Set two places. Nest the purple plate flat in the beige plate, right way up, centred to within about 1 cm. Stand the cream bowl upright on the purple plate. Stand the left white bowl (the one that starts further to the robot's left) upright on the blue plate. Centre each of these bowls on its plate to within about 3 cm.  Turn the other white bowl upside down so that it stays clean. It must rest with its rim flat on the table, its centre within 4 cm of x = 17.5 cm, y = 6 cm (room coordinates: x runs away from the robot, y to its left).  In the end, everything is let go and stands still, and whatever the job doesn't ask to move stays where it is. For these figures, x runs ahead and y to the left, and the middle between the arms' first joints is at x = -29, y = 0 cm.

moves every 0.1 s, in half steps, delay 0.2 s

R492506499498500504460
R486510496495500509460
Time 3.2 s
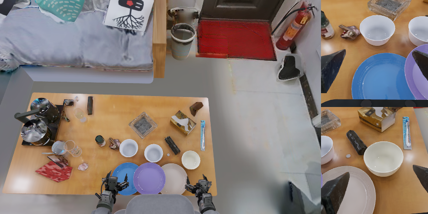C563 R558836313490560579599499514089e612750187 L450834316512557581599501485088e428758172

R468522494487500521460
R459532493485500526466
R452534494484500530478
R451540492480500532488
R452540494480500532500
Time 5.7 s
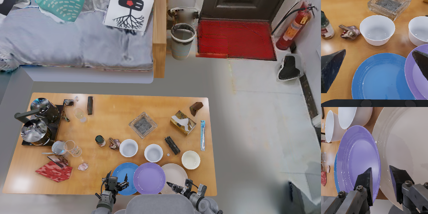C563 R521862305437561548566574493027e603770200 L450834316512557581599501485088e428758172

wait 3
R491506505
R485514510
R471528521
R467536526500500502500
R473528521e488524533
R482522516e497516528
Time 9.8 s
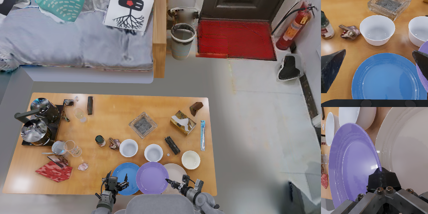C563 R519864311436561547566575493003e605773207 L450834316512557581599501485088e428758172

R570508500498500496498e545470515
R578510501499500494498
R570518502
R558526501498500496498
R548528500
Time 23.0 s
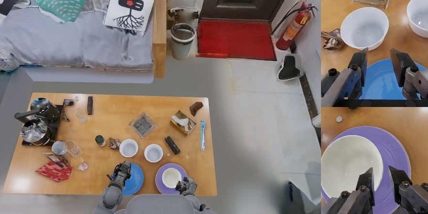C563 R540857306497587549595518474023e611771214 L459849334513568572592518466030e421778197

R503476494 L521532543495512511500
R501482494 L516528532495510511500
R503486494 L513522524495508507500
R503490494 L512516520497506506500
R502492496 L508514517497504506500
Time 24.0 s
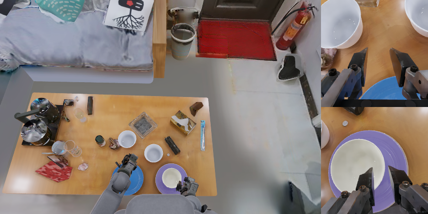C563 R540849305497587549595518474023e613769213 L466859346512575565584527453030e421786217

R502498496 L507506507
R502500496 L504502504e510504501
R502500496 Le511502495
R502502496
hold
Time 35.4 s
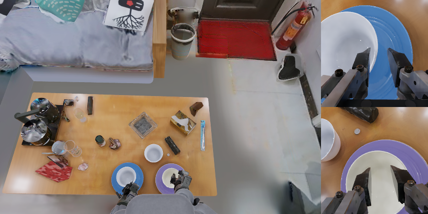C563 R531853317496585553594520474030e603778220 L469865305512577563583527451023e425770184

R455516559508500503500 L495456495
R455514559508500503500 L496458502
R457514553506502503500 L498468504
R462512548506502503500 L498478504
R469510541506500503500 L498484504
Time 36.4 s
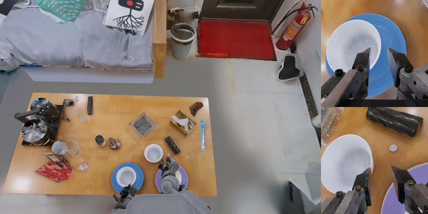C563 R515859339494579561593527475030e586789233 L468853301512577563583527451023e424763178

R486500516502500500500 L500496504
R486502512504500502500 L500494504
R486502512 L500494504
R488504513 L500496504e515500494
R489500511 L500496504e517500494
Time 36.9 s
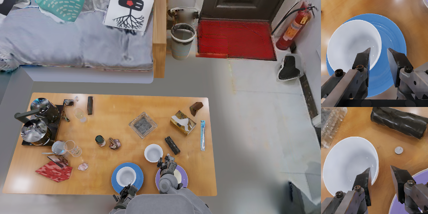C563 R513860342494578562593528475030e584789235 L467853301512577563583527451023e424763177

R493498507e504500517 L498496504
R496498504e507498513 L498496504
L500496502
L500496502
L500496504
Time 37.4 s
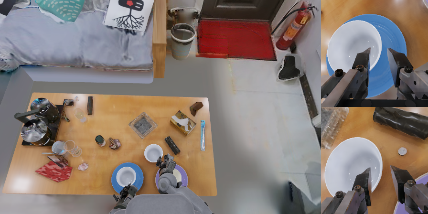C563 R512861344493578562593528475030e584789237 L468853301512577563583527451023e425763177

L500496504
L500496504
L500496504
L500496504
L500496504
L500496504
L500496502
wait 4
R499508506
R499518512
R499536528
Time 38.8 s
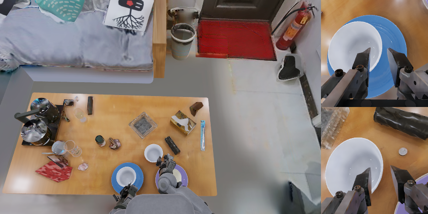C563 R512861344493578562593528475030e584790238 L468852302512576563583527451023e426763177

R497552540
R500544534
R501532524
R499516512500502500470e501498522
R500506504500502500470e504498515
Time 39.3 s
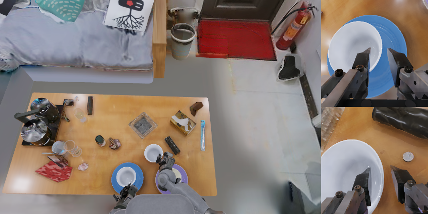C563 R511870351493578562593528475030e581790243 L468852302512576563583527451023e426763177

R498500502500498500480
hold
hold
hold
R500486500
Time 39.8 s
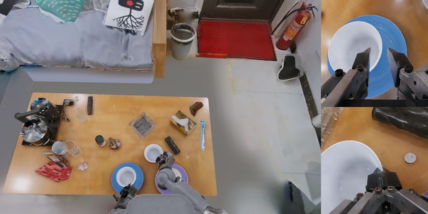C563 R511871352494578562593528475005e581790245 L468852302512576563583527451023e426763177

R500474500
R500442502
R498418502
R495422505
R493440505
R498470502
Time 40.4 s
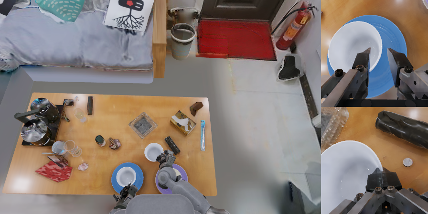C563 R512861351494578562593527475005e583790245 L468852302512576563583527451023e426763177

R498486504e507496509
R500496502e507498509
R500494504
R498496502
R498496502
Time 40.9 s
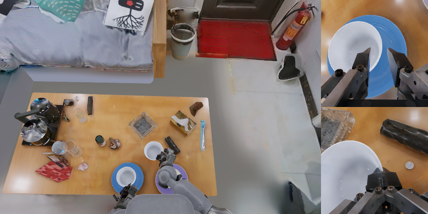C563 R511855352493578562593528475005e585789246 L468852302512576563583527451023e426763176

R498496502
R498494502
R498494502
R498496502
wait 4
R496496500500500504496 L500496504498500496538
R492492497499502510496 L499492508497498492538
R487486494495502522496 L496482518492496481528
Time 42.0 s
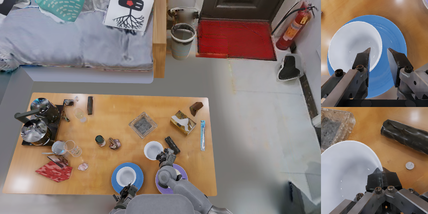C563 R511855352493578562593528475005e585789245 L468852302512577563583527451028e426763177

R481484490494502532496 L495474524489494473510
R483478490494504536496 L490466535491494473500
R483480488492504535496 L490466533489494471500
R481478490492502535496 L490466533489492471500
R481478490492504535496 L488466535489492471500
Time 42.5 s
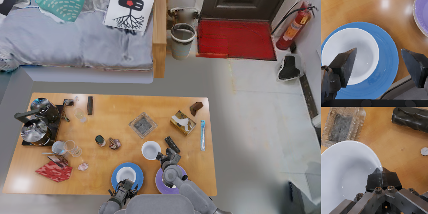C563 R505851349475577558582549471005e588788241 L469847305527578557589503454061e424765179

R483478488492504535496 L492466533490492469500
R481480488494502538496 L490468535489492471500
R483482488494504536496 L490472531487492470500e392488558
R484484486492504535496 L486474531487494472500
R480484485490502535496 L489476527487496472500
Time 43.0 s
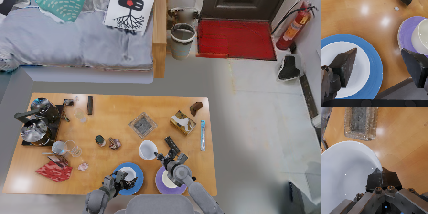C563 R499845347451568554561571466005e592787235 L469838313546572551588471462061e419769187

R483484488490504535496 L493476527487494470500
R483484490492504537496 L487476529487492470500
R482484486492504537496 L489476529487492470500e449484542
R482486486490504535496 L489476529487494470500e450482544
R480484485492502537496 L491478527487494472500
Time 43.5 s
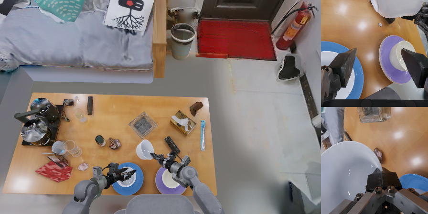C563 R493839343431552551533585459005e592786229 L468830320564561547576442472061e400766199

R479482487492502537496 L493476527487494470500
R479486487490504535496 L493474527488494468500e463486540
R477484487490504537496 L489476529485494470500e461482542
R478484485492504537496e507498509 L491478527485494470500
R479484487492504537496e512498516 L495474528487492470500
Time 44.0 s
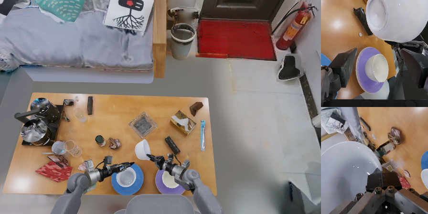C563 R487833340418530549503587451005e589787226 L468822327577546545557419484061e391763209

R476488483490500535496 L493476525487492470500e473486537
R474486485490500537496 L495474526488494468500e469480543
R475482487492502537496e496504520 L493478527485494470500
R483488490493502527496e511498527 L494486519488496478500
R487498488496498514496 L494492513494498485500e479482528
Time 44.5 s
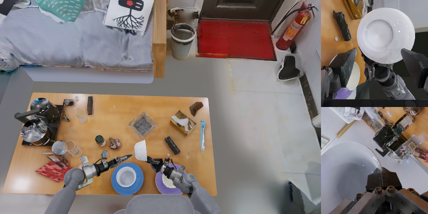C563 R481827337414505550472579445005e588787228 L467813334585527546531405498061e385760217

R491496493499500512496 L497494508495498489500e475476527
R494496497499502508496e510498515 L498500504
R496498498e516496516
R498500496
R500496500
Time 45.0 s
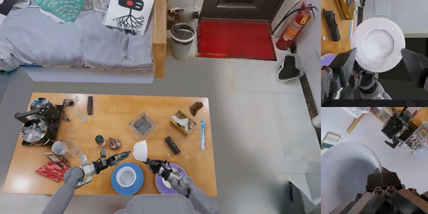C563 R478826336414496552463574444005e589787231 L467811336586520547521402503061e382758222

R500494500
R500496500
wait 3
L504502504
L507504509
L509506511e485488526
L511506509e480480532
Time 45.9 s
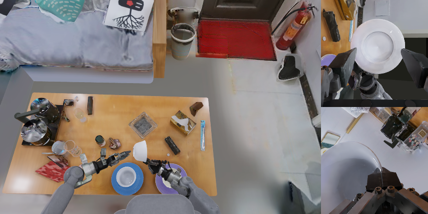C563 R478826336414496551463574444005e590787232 L467811337586520547521402503061e382758223

L507506507
L512504503
L514506504e487486521
L518506500e483480526
L514504498
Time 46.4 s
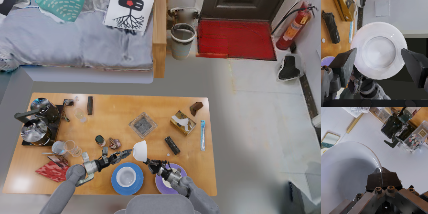C563 R478826336414496551463574444005e590787232 L469812339586520547521402503061e380756228

L514502498
L508500501500500500460
L506500501500500500460e493492511
L504502500500500500460e493490511
R498496500 L502502498500500500460
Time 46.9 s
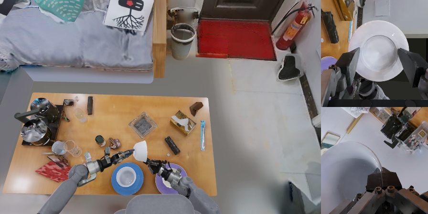C563 R478826336414496551463574444005e590787232 L471813339586520547521402503053e378754231

L502502498500500500460
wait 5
L500500500
hold
hold
hold
R498498498500498500520
R500498498500498500520
R519504492500500500517e535486514
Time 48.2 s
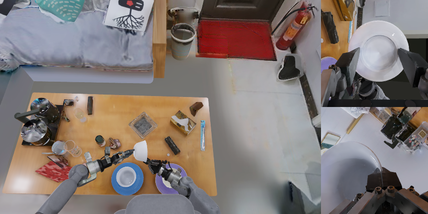C563 R478826336414496551463574443006e591787233 L471813339586520547521402503053e377752233

R540518487498502498506e551478512 L500496502e488482517
R558524473499502494500 Le485478520
R567522466499502494500
R565522465e559466495
R566522470e562462503 L502500504500500502490
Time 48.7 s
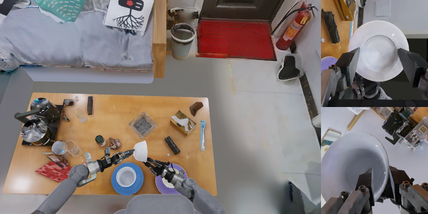C563 R484824331414493550462574444024e599783233 L471813339586520547521402503053e375750235

R569522464 L503504506499500506490
R567522466 L504504504499500508490e490484515
R560524469 L511516507500500518490e490480519
R557520475e545464509 L517530510496500530490
R547520481e542466521 L525530511496502532490
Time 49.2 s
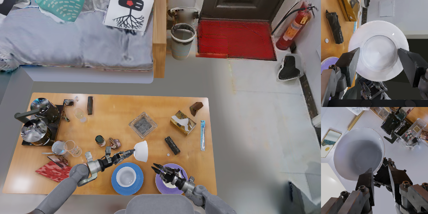C563 R498825323414494550462573444024e611775231 L472816340584526547527404505053e374749236

R532522486 L524528515496502534490
R519516496 L526530517498502534490
R514514502 L530528516498502534490
R512514501e515486528 L528530515496502534490
R512514501e518484532 L530528516496502534490
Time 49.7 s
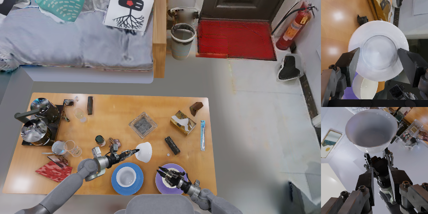C563 R505826319414494550462573444024e617770233 L475827344571554545557418509053e375750242

R510516501 L528530517498502534490
R510514503 L530532516498502534490
R511514505 L528532517496500534490
R511514505e510490521 L528532517496500534490
R511514505e511488527 L526532519498502534490
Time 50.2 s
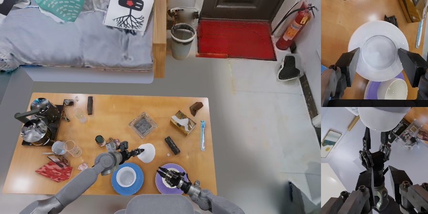C563 R505826319414494550462573443024e619768237 L479837347549576542580442512053e383760251

R506510501 L524536517496502536490
R506510501 L524538517496500536490
R508510501 L524538519496500536490e572528573
R508508503 L522540517496502536490e574522573
R508508503e508492521 L518538520496502538490
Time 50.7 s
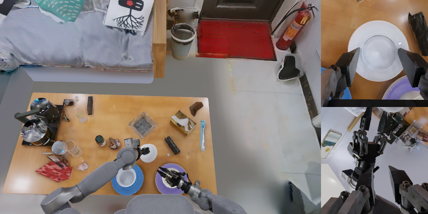C563 R505826319414495550462573443024e621767240 L485847351521590538595472514053e399771266

R508510503e507490523 L514544516496500530490
R504510500 L511544511498500520490
R506508501 L499542506496500516490
R508508503 L499524506499500512490e521494527
R508508503 L499518506e508492521
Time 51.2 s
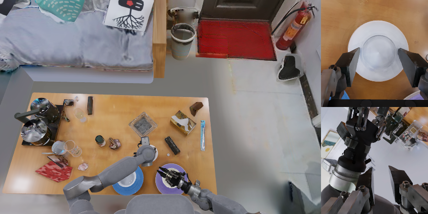C563 R505826319414495550462573443024e621766243 L489857354499594535599496513053e415776278

R508508503e504494517 L498518504
R508508503e506492519 L500518502
R504508500 L502516500
R504506502 L502516500
R504506502 L502516498
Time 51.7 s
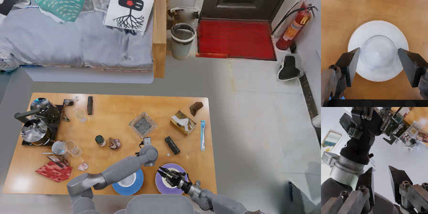C563 R506826319414495551463573443024e622765245 L488862355495594535599500514053e418776281

R504506502 L502514500
R504506500 L502510500
R504506500e503496512 L500506498
R504504500e503496512 L500506498e497494508
R502504502 L500506496e497494508
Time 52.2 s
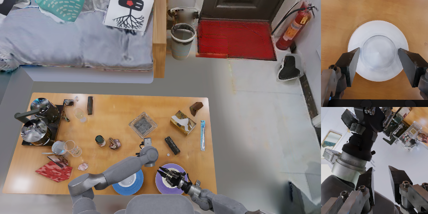C563 R506827319414495551463574444024e622765246 L489865355495594535599500513053e419776282

R504502502 L498506496
L498506496
L498506496
L498506496
L498506496
L498504496498500500520
L498504496498500500520
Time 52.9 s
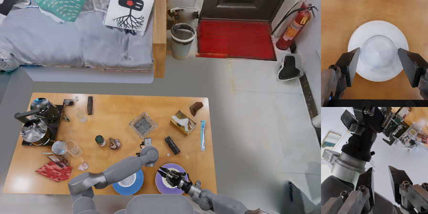C563 R506827319414496551463574444024e622764247 L489865355495593535599500513053e419775283

L495484491498500500517
L491464491500500500506
L489426489
L490400485
L495410491
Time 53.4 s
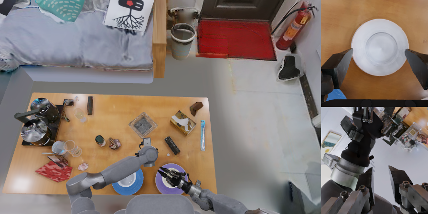C563 R506827319414496551463574444024e622764247 L488860353495594534599500514071e416774282

L499432494
L497468494e488484513
L498488502e493488511
hold
hold
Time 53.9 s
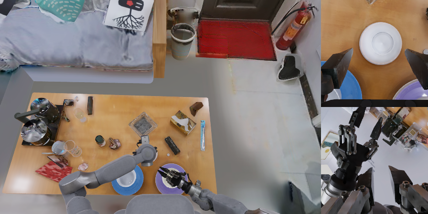C563 R506827319414496551463574444024e622764247 L486844351496594535599499514071e411771283

hold
hold
hold
hold
hold
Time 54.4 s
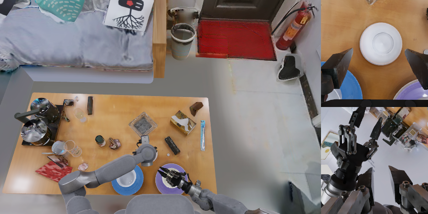C563 R506827319414496551463574444024e622764247 L486844351496594535599500514071e411770283

hold
hold
hold
hold
hold
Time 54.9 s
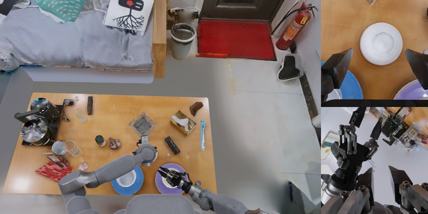C563 R506827319414496551463574444024e622764247 L486844351496594535599500513071e411770283

hold
hold
hold
hold
hold
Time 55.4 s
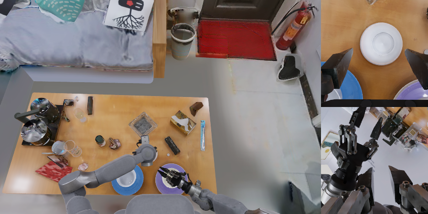C563 R506827319414496551463574444024e622764247 L486844351496594535599500513071e411770283

done
